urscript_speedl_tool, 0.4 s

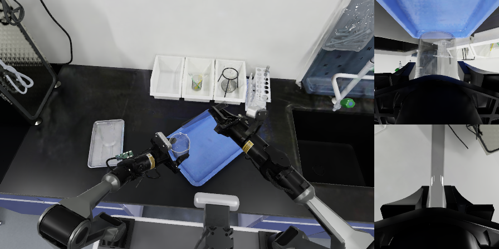R 97 551 394, -62 2 78, -63 -62 -48, 19. L -17 793 390, 73 41 55, -60 1 80, 69. Camera 975, 1 85 53, 100 -2 0

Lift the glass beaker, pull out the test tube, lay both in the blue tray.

speedl(in_tool([0.001, -0.097, 0.020, 0.36, -0.03, 0.59]), a=5) # right
rq_move(217) # right
speedl(in_tool([-0.001, 0.002, 0.000, 0.00, 0.00, 0.00]), a=5) # left
rq_move(63) # left
